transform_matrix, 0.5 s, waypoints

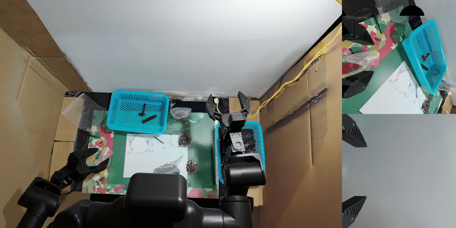R 482 -242 278, 96 13 -24, 13 -99 1, 108. L 247 289 32, 55 -42 -72, -61 -79 -1, 65. Camera 80 -49 1229, 30 2 -95, 3 -100 -1
right matrix: 0.237 0.134 0.962 0.482 0.041 -0.991 0.128 -0.242 0.971 0.009 -0.240 0.278; gripper: 0.108
left matrix: 0.566 -0.614 0.550 0.247 -0.447 -0.789 -0.422 0.289 0.693 -0.007 -0.721 0.032; gripper: 0.065

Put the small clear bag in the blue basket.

left matrix: 0.568 -0.611 0.552 0.247 -0.438 -0.792 -0.426 0.288 0.697 0.000 -0.717 0.018; gripper: 0.024
